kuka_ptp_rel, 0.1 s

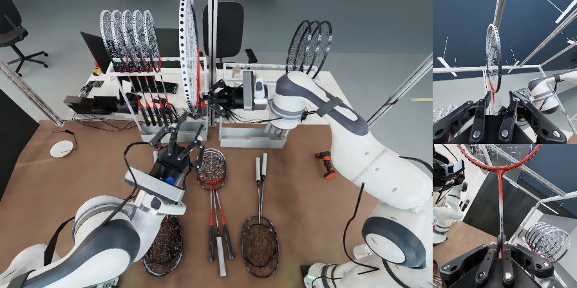R joints 26 11 9 -86 92 124 -132, 519 54 669, -2 100 -2, 83 3 56, 8. L joints -37 -33 -24 -131 136 133 -129, 317 61 762, 75 -42 51, -35 -91 -23, 47. Camera 6 8 1116, 58 -2 -81, 1 -100 3

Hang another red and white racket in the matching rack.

R: PTP_REL {A1 -0.02, A2 -0.02, A3 0.00, A4 0.02, A5 -0.03, A6 -0.03, A7 0.05}
R: GRIP(0.1)
L: PTP_REL {A1 0.03, A2 0.18, A3 0.05, A4 0.15, A5 0.08, A6 0.07, A7 -0.07}
L: GRIP(46.3)
